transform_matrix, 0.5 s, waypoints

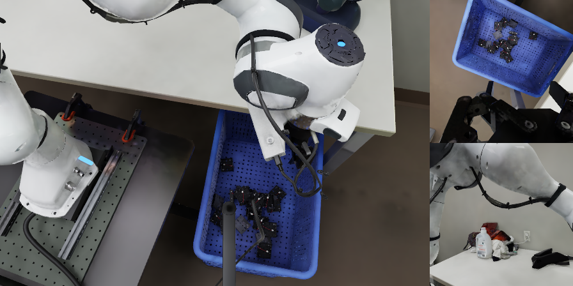R 163 -557 159, -1 -1 -100, 86 51 -1, 89. Camera -152 -481 831, 37 12 -92, 30 -95 0
matrix: -0.512 0.859 -0.007 0.163 0.859 0.512 -0.005 -0.557 -0.001 -0.008 -1.000 0.159; gripper: 0.089

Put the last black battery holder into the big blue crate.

matrix: -0.513 0.858 -0.004 0.163 0.858 0.513 -0.006 -0.556 -0.003 -0.006 -1.000 0.158
